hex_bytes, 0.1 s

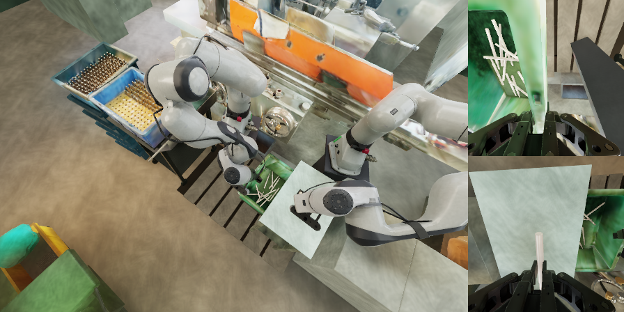R 353 831 177, 16 96 21, -78 -1 62, 12. L 148 1004 367, 38 86 34, -78 9 63, 17. Camera 897, 3 90 43, 100 -3 0

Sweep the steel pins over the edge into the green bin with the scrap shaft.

8008008007F97FA801FFF800800800800800800FFD
